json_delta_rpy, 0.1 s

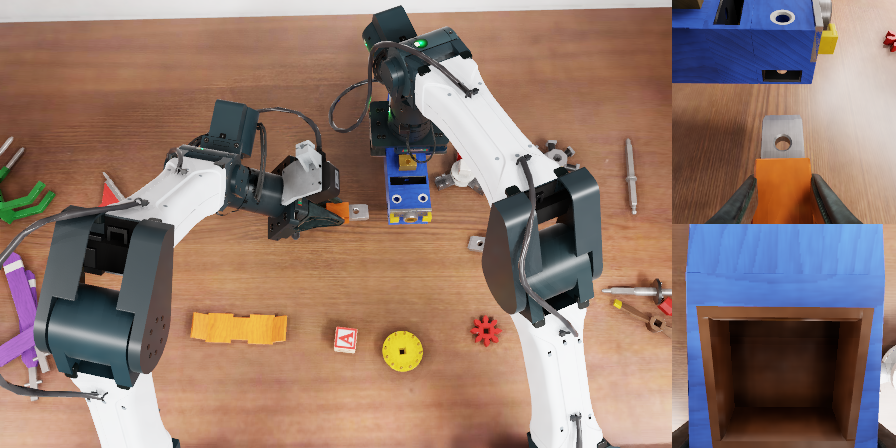R 452 -85 85, 10 -1 -100, 0 -100 1, 56. L 358 19 79, -4 -84 -54, -100 -1 8, 25. Camera 24 20 904, 36 0 -93, -3 -100 -1

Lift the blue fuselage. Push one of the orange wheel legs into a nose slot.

{"right": {"grip": 0.16}, "left": {"position": {"x": 0.4, "y": -0.5, "z": 0.3}, "grip": 0.00}}
